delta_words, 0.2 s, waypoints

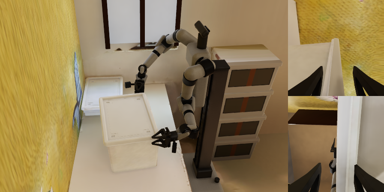R -41 1093 1638, -13 -2 -99, -2 100 -2, 45. L 54 1101 1171, -96 1 -28, -1 -100 -1, 44. Camera 1381, 0 56 83, 100 0 0

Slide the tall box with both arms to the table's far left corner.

R right 5 down 6 away 3 tipaway 1 cw 1 tipright 1 open 18 L right 1 down 2 away 1 tipaway 0 open 19
